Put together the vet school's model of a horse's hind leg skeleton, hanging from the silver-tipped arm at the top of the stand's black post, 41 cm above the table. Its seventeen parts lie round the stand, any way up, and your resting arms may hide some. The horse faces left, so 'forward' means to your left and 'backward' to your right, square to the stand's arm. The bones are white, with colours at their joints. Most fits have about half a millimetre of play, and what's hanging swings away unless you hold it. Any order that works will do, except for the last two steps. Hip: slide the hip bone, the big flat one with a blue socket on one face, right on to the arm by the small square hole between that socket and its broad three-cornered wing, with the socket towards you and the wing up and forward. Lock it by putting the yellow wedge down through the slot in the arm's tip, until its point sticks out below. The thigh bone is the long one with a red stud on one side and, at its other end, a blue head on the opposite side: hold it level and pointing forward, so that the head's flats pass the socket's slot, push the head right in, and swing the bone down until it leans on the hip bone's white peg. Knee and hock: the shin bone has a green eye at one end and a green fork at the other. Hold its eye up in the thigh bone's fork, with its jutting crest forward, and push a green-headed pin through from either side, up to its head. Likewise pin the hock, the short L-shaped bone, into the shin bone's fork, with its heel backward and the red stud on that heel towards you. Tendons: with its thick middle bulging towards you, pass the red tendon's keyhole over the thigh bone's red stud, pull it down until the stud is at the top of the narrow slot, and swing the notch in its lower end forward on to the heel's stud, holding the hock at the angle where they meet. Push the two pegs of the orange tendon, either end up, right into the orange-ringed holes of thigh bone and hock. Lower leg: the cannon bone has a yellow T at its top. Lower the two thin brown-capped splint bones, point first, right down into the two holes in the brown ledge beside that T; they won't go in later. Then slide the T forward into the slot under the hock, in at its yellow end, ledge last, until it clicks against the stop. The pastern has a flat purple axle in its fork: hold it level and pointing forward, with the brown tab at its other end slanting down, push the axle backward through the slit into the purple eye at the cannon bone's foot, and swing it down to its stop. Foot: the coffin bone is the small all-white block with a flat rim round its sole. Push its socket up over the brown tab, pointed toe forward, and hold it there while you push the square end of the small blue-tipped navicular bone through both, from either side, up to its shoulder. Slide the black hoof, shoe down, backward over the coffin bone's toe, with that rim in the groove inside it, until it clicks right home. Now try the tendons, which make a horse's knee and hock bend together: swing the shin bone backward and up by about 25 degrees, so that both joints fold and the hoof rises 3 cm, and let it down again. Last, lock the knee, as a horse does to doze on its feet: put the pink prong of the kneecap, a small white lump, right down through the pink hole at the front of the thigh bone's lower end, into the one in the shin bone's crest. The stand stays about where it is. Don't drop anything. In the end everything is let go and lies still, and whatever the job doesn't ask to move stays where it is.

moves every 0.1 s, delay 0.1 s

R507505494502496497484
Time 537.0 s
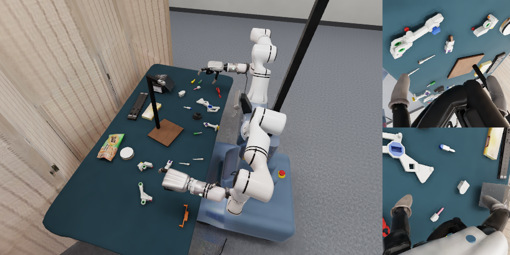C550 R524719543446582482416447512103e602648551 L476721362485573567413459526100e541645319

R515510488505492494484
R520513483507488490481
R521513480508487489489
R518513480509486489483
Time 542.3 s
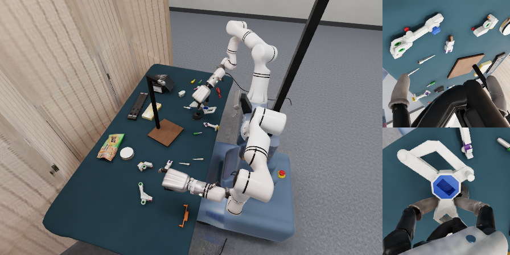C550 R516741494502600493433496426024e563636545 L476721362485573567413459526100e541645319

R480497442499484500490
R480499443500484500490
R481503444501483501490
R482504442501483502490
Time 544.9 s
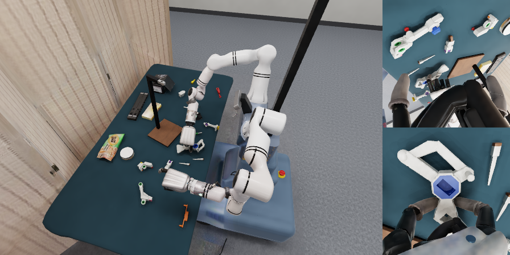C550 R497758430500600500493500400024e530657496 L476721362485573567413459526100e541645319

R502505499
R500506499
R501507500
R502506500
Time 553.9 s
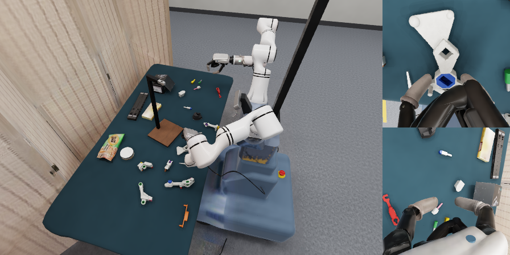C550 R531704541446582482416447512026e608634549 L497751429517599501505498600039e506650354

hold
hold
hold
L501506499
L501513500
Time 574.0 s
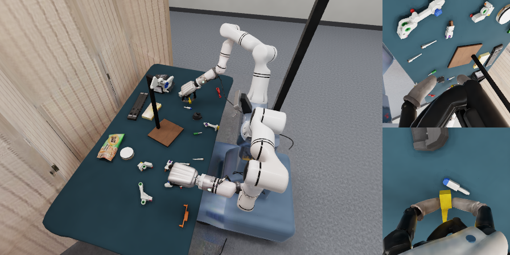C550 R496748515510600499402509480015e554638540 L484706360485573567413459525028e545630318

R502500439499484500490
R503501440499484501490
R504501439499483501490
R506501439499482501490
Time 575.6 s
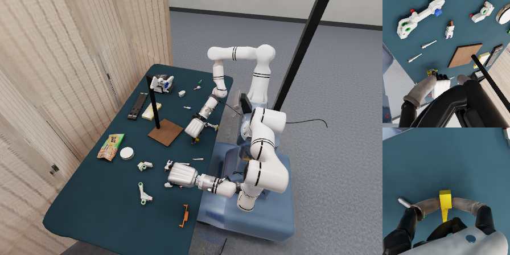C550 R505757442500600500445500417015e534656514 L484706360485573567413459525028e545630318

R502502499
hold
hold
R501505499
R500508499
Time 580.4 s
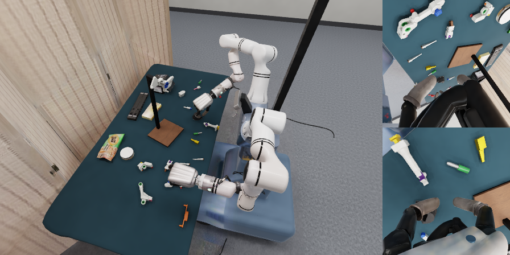C550 R514736476483598486421479442021e558651542 L484706360485573567413459525029e545630318

R515476553494515507500
R515475553493515506500
R515475554494515506500
R515475554494515506500
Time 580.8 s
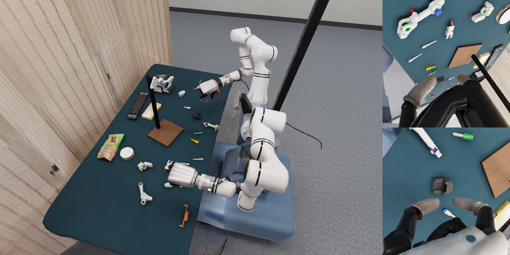C550 R519727494473594481414468460021e573647549 L484706360485573567413459525029e545630318

R515476553494515506500
R515476553494515507500
R515476552494515507500
R516476553494515506500
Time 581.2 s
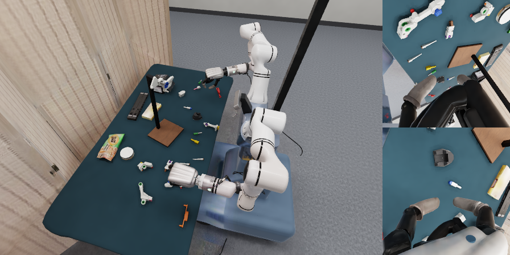C550 R525715518459589479411455486021e587641552 L484706360485573567413459525029e545630318

R515475553494515506500
R512480543496512505500
R509486533498509504500
R506491520498506502500
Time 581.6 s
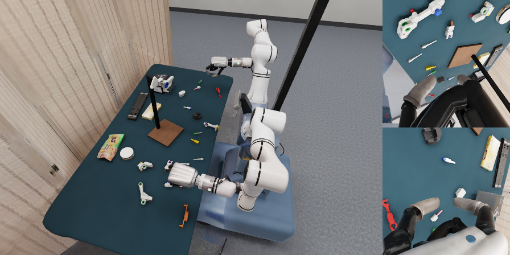C550 R530707537448583481415448506021e595636552 L484706360485573567413459525029e545630318

R505494514499505501500
R503497507
R502500503
hold
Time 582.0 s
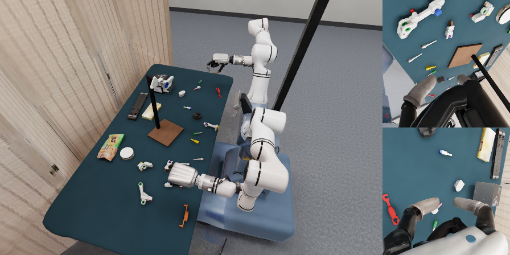C550 R531704541446582482416447511021e597635551 L484706360485573567413459525029e545630318

hold
L506509508498506500500
L513517515497511501500
L520525523496515501500
L522527527495517501500
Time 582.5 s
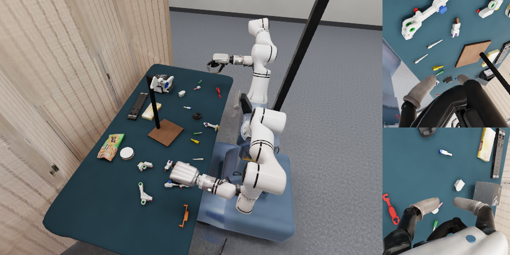C550 R531704541446582483416447512021e597635551 L487711364491575566416459536029e544634318

L522526529494518501500
L522525529494519501500
L521524529495519501500
L520522530494518501500
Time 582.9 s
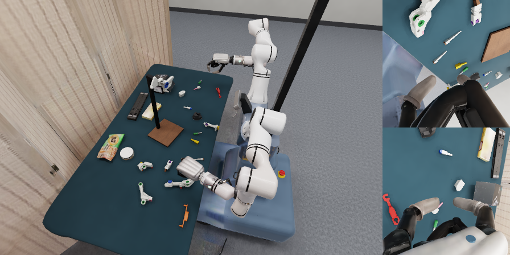C550 R531705541446582482416447512021e597635551 L495721375505580560429461559029e541641319

L518520530494518501500
L516518530495518501500
L514516530494519501500
L513514531494519501500
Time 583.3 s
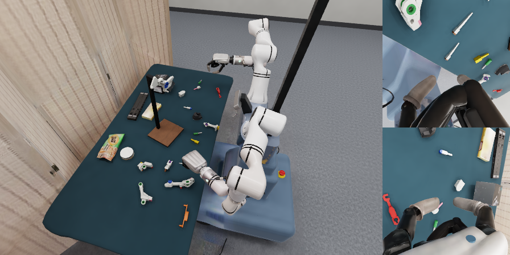C550 R531705541446582482416447512021e597635551 L502729386518585550447466578029e535645322

L511512532494519501500
L510512532494519501500
L507510533494519502500
L506508533494519502500
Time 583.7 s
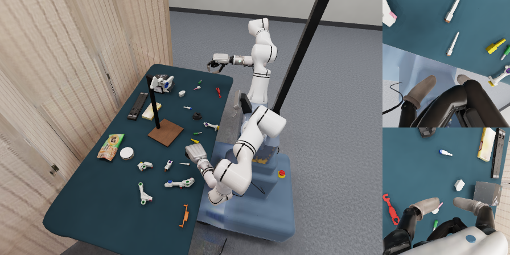C550 R531705541446582482416447512021e597635551 L506734398528589536470473591029e525645328

L504506534495518501500
L503506535495518501500
L500506535494519502500
L498505535494519502500
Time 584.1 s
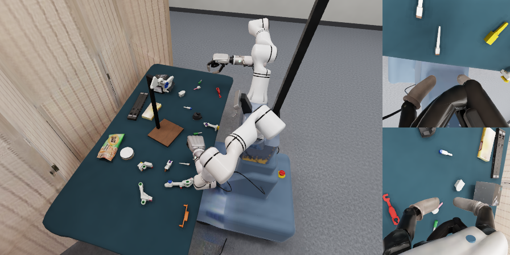C550 R531705541446582482416447512021e597635551 L508736412534592521494480598029e515643338

L495505535494519503500
L495506535494520503500
L495507535494520503500
L494507535494519503500
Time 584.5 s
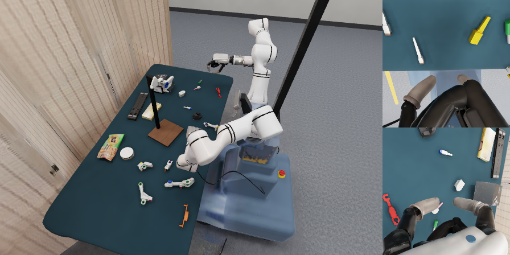C550 R531705541446582482416447512021e597635551 L506739425535594504520488597029e505642355

L493509536494519502500
L493510536495520502500
L495511532496518502500
L497511528496516502500
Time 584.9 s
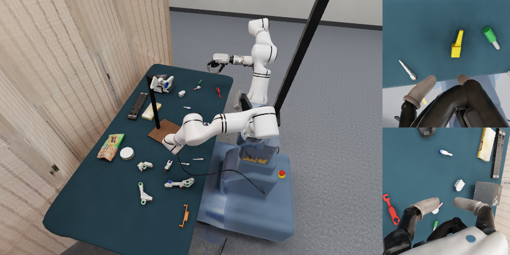C550 R531705541446582482416447512021e597635551 L502742439532594488544497590029e501644374

L501515515497509502500
L504518505499504501500
L504519497
L502517498
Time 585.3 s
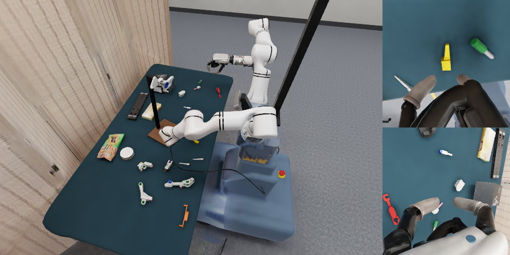C550 R531705541446582482416447512021e597635551 L502748444529594481553500585029e501651384

L503512499
L503508499
L502504499
L501502499
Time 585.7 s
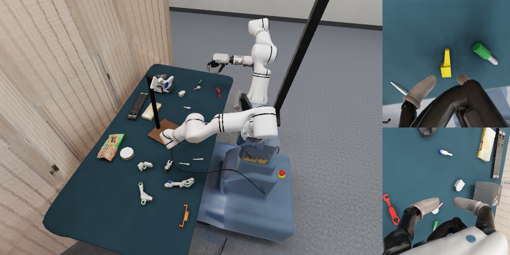C550 R531705541446582482416447512021e597635551 L503752444529594481553500585029e502656385

hold
hold
L501507499
L502513498
L505516497
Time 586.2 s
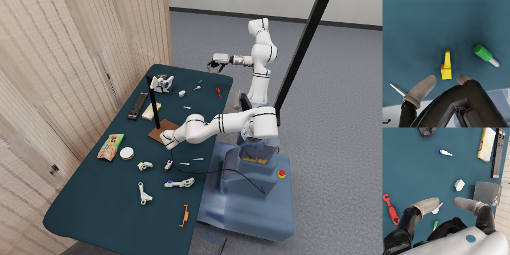C550 R531705541446582482416447512021e597635551 L503754444529594481553500585029e503658385

L505516497
L505515497
L505515497
L504509499500500500490
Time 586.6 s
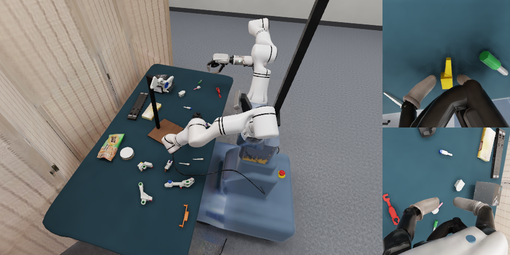C550 R531705541446582482416447512021e597635551 L504760442529594481553501585029e505663385

L502503500500500500490
hold
hold
hold
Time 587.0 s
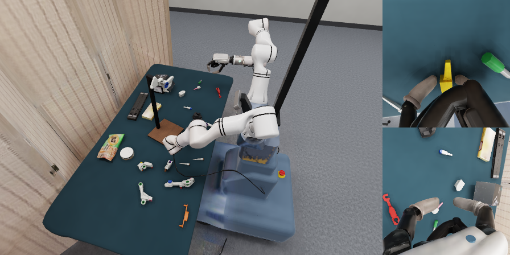C550 R531705541446582482416447512021e597635551 L505761442529594481554501584025e505665385

hold
L500501500
L500502500
L500502500500500500478
L500501500500500500478
L500501500500500500491
L501501500500500499491
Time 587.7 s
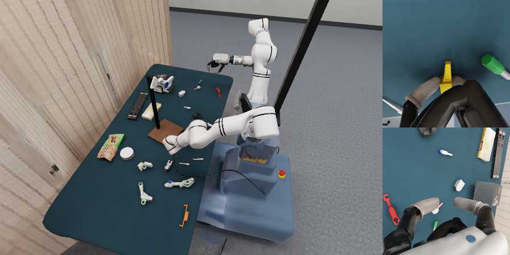C550 R531705541446582482416447512021e597635551 L505762442529594481553501585015e506666385

L501500499500500499491
L501494499
L500488499
L498471501
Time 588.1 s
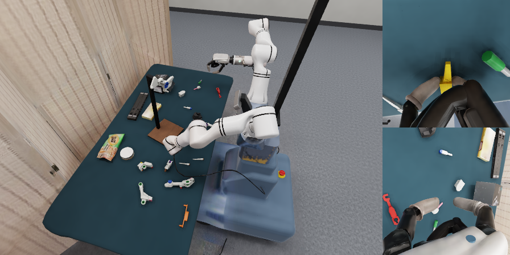C550 R531705541446582482416447512021e597635551 L505761442530594481554500584015e505664385

L497458502
L496470503
L496489502
hold
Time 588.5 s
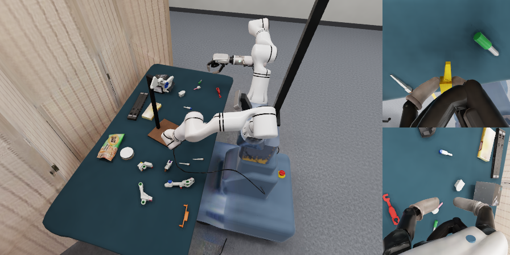C550 R531705541446582482416447512021e597635551 L505750442530594481553500585015e501652383

hold
hold
R490500499503496498500 L494486499501496496491
R481501499507493495500 L488471497502493492491
R467495499511490493500 L481459495503490488491
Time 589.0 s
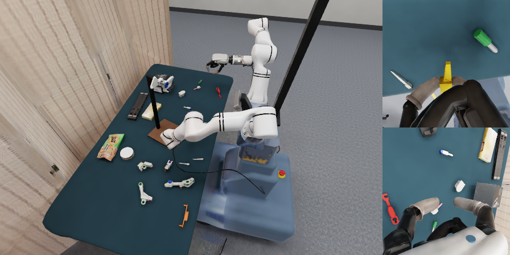C550 R529705541448584483414449508021e594633551 L504746442534592482550498586015e501650382

R459491499513489492500 L479455494503488486491
R451482497514490493500 L479456492503488486491
R449477496513492493500 L480458492502488486491
R449470491511493495500 L480460492502488486491
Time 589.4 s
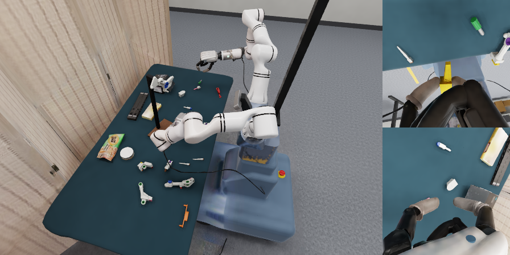C550 R513701540460591492410459488021e584619547 L497729439555583493534486593015e501646377

R451469489509495496500 L481461492503488486491
R453467484507496498500 L482463492503488487491
R455466481506496498500 L483464492503487487491
R458465476505496498500 L485466491503487486491
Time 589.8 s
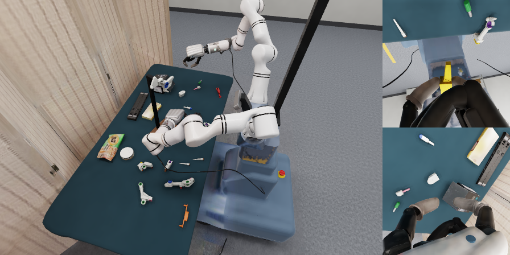C550 R493689535465594500409466477021e578605539 L490713436571570506513479597015e501644372

R460465474504497498500 L486467490503488485491
R462465470502497499500 L488468490503488486491
R464465468502496499500 L488469490503487487491
R468466464501496498500 L490470490502487485491
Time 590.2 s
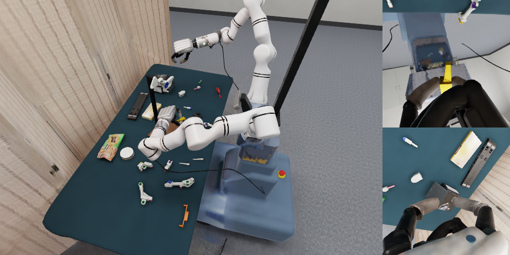C550 R478675524467595502409470471021e576597531 L485700433582553522491475596015e502641366

R470467461500496498500 L491471490502487485491
R473468457499496498500 L493472489503488486491
R476469456499496498500 L495472488503487486491
R480471452499494498500 L496472488502487486491
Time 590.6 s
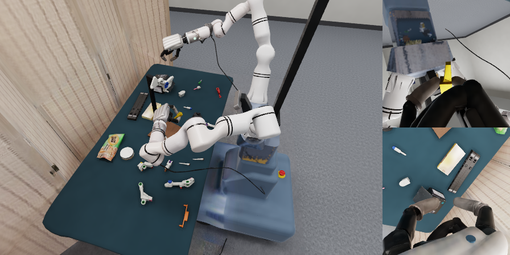C550 R466662509470595501410472467021e574593526 L483688429586533538469476592015e504633359

R483473450499494498500 L497472487502487485491
R487474448498494497500 L498473487502487485491
R490475446498493496500 L499474487502487485491
R494477446498492497500 L500473486502487485491
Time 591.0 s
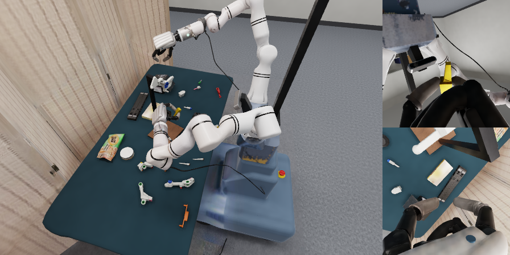C550 R460653492473596497412474461022e571591521 L482678425584515552451482585015e508625354

R497479445498492497500 L501472486502487485491
R502481445498492496500 L503471486502487486491
R505480443498491496500 L503471486502487486491
R510482444499490495500 L504470485502487485491
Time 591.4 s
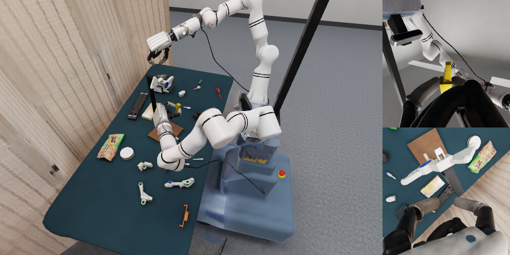C550 R458642468478597491416477451022e565591516 L484666419573493568432494573015e516612349

R514484444499489495500 L504470485502487486491
R519486445499489495500 L504473487501489488491
R522487446499489495500 L503475489501491489491
R526487448499488495500 L502486494501495495491
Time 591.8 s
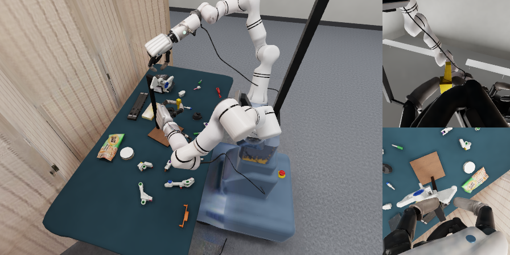C550 R463636446486598487422481440022e559591512 L486654414558478578421507561015e526602347

R530489449500487495500 L501496498
R534490452500487495500
R537491453501487495500
R532494465501489496500
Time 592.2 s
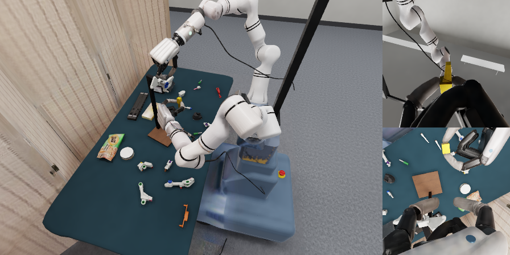C550 R475631427496599485432486428022e556592507 L486652413555476580419508559015e529599346

R527496474501491497500
R517498485501494498500
R513498489500496499500
R506500495
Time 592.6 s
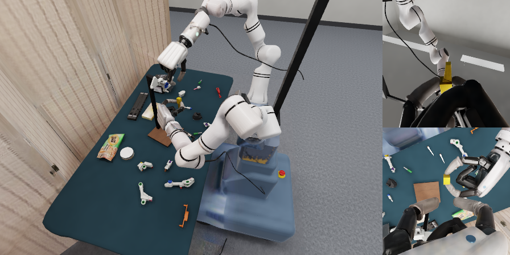C550 R484630418501599486440489421022e554591503 L486652413555476580419508558015e529599346

R503499498
R501498499
R501499499
R501499499
R501499499
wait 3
R500512499
R500524498499500498500
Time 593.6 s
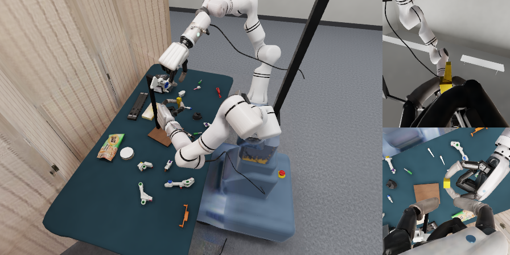C550 R486630416501599485441489420022e554591503 L486652413555476580419508558015e529599346

R498531500
R497527499
R498521498
R498517499
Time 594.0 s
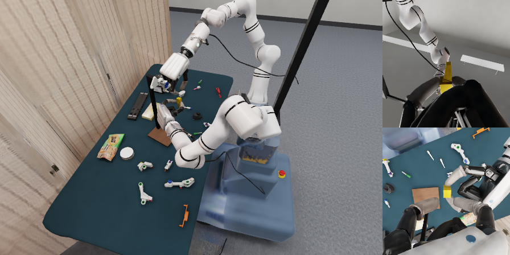C550 R486640415503599485441489420022e553593504 L486652413555476580419508558015e529599346

R498515500
R499514500
R499511500
R499509500
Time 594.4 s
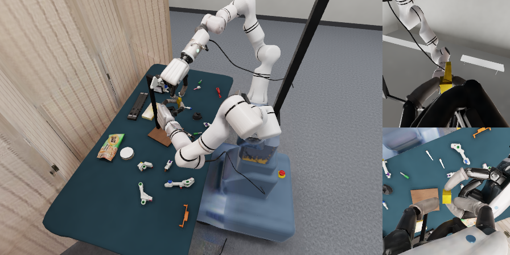C550 R486645414503599485441489420022e553593504 L486652413555476580419508558015e529599346

R499508500
R499509500
R500510500
R500508500
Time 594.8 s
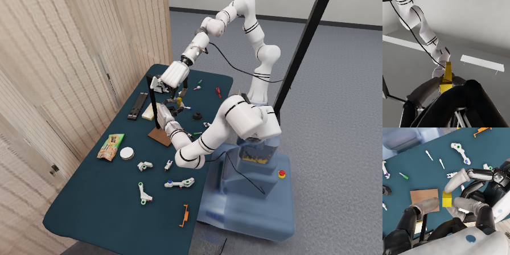C550 R486648414503599484441489420022e552593504 L486652413555476580419508558015e529599346

R499505500500500500474
R499502500500500500474
R500502501500500500491
R500502501500500500491
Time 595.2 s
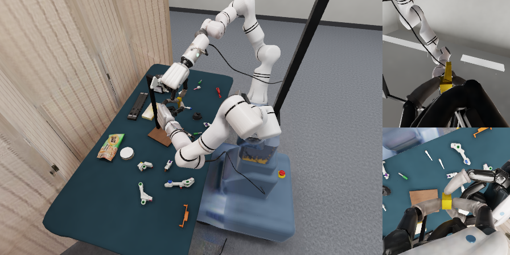C550 R486649414503599484441489420014e552593504 L486652413555476580419508558015e529599346

R500502501500500500491
hold
hold
hold
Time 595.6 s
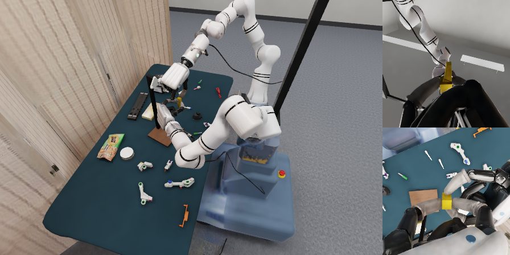C550 R486649414502599484441488420014e552593504 L486652413555476580419509558015e529599346

hold
L500500500500500500520
L499500500500500500520
L499500500500500500514
R499498499
R498498499
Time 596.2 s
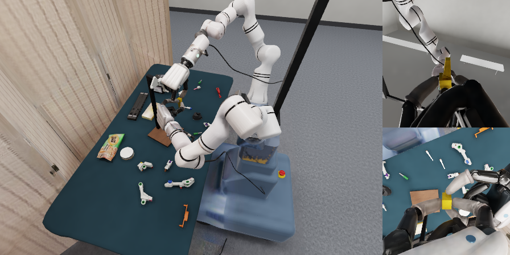C550 R486650414503599485441489420014e552593504 L486652413555476580419508558022e529599346

R499498499
hold
L498501495
L494503491
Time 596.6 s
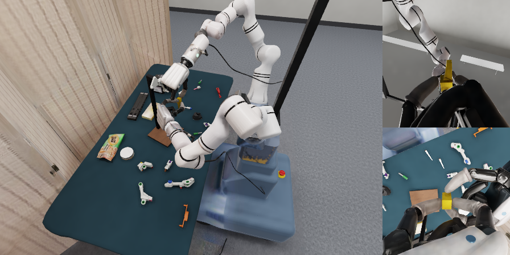C550 R486649414503599484441489420014e552593504 L486652413555476580419509558022e528599346

L491505487
L491505486
L492504487
L496502493
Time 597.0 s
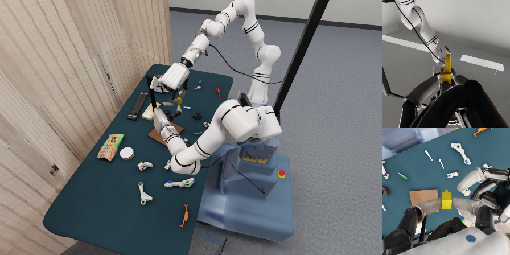C550 R486649414503599484441489420014e552593504 L482653408555476580419508558022e526602345

L497502495
L497502494
L496503493
L497502494
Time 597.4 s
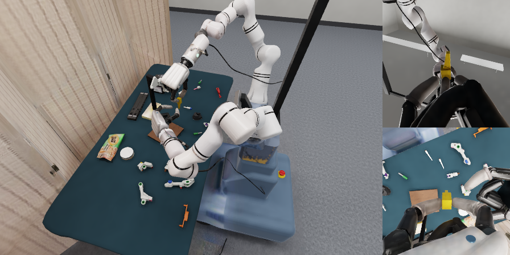C550 R486649414503599484441489420014e552593504 L481654406555476580419508558022e525604345

L497502494
L497502494
L497502495
L499501497
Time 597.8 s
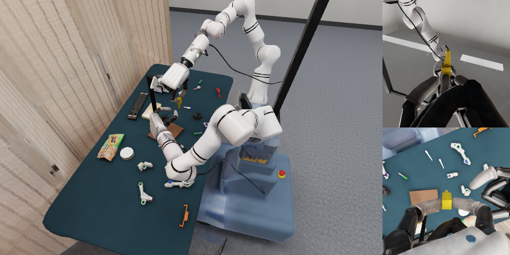C550 R486649414503599484441489420014e552593504 L479655403555476580419508558022e524605344

hold
hold
hold
R494497515503503500491 L501509487496498504500
R488493530506505500491 L503519474492496508500
